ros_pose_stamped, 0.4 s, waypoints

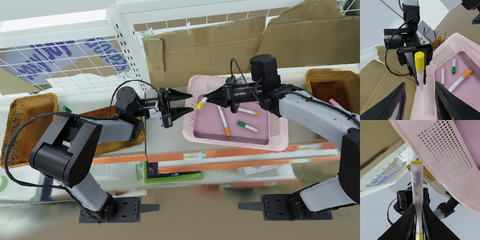R 334 -43 157, 13 92 -38, -68 -19 -70, 12. L 308 22 176, 4 -100 3, -65 -5 -76, 43. Camera 10 11 760, 38 6 -92, -2 -100 -7
right_pose: {position: {x: 0.3343, y: -0.0432, z: 0.1568}, orientation: {x: -0.755, y: 0.342, z: 0.156, w: 0.537}}
right_gripper: {position: 0.0115}
left_pose: {position: {x: 0.3075, y: 0.0222, z: 0.1761}, orientation: {x: 0.252, y: -0.648, z: 0.680, w: 0.235}}
left_gripper: {position: 0.0432}

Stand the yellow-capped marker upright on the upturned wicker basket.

right_pose: {position: {x: 0.3342, y: -0.0430, z: 0.1590}, orientation: {x: -0.755, y: 0.340, z: 0.155, w: 0.538}}
right_gripper: {position: 0.0000}
left_pose: {position: {x: 0.3109, y: -0.0197, z: 0.1772}, orientation: {x: 0.247, y: -0.642, z: 0.681, w: 0.251}}
left_gripper: {position: 0.0441}
